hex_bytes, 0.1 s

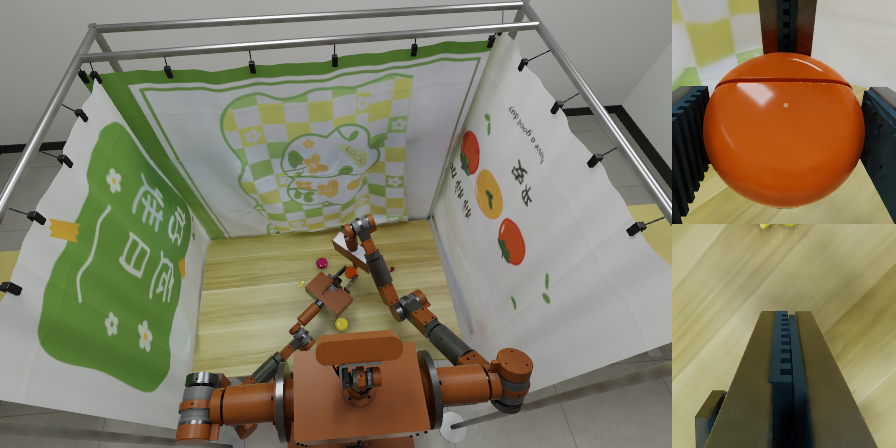R 60 1237 615, 12 99 9, 76 -4 -65, 0. L 32 1258 584, 67 6 74, 74 -2 -67, 48. Camera 1395, -1 84 54, 100 2 0

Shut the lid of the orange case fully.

7F78017F4800800800FFF804801800800800800EED
